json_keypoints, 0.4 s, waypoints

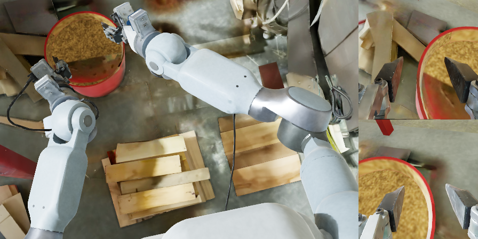R 688 123 220, 67 42 -61, 44 -89 -14, 52. L 592 319 223, 74 28 -61, 44 -89 13, 51. Camera 111 43 1440, 20 -4 -98, -20 -98 0
{"right": {"points": [608.1, 71.8, 293.7, 672.6, 154.8, 225.5, 704.1, 90.5, 215.4]}, "left": {"points": [503.2, 286.3, 296.4, 607.7, 287.9, 227.7, 576.8, 350.6, 218.4]}}

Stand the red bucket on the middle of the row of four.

{"right": {"points": [608.5, 73.7, 245.6, 673.2, 155.8, 176.7, 704.5, 92.3, 167.4]}, "left": {"points": [504.9, 284.2, 247.8, 609.4, 286.3, 179.0, 578.2, 349.1, 169.9]}}
